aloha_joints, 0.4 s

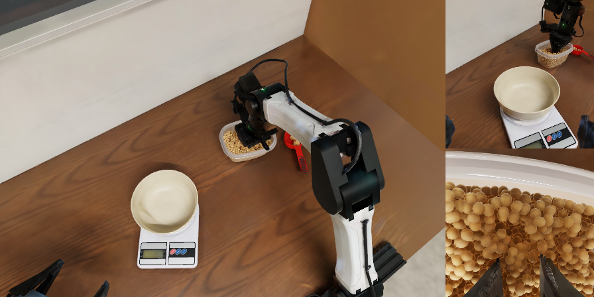R joints -8 127 100 -54 0 -1, 461 -315 56, 15 -4 -99, -13 -99 2, 25. L joints 14 67 43 -12 66 33, 311 173 262, 55 -80 -24, -82 -57 0, 88. Camera 146 -7 792, 40 -27 -88, -55 -84 0
[0.249, 1.167, 0.758, -0.205, 1.146, 0.569, 0.98, -0.144, 2.222, 1.752, -0.943, 0.001, -0.009, 0.28]

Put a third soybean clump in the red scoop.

[0.249, 1.167, 0.758, -0.205, 1.146, 0.569, 0.98, -0.105, 2.390, 1.926, -0.972, -0.009, 0.030, 0.29]
